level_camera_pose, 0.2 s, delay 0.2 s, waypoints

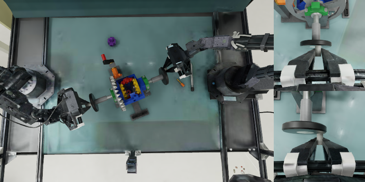R 145 722 222, -56 80 -23, -39 -1 92, 12. L -192 670 50, 54 81 23, 38 0 -92, 12. Camera 797, 2 99 16, 100 -2 0
R536680305444580477461499592012 L452668262554581523538500408012

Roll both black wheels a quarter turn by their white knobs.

R536680305444580478462499592010 L451668265554581523538500408009
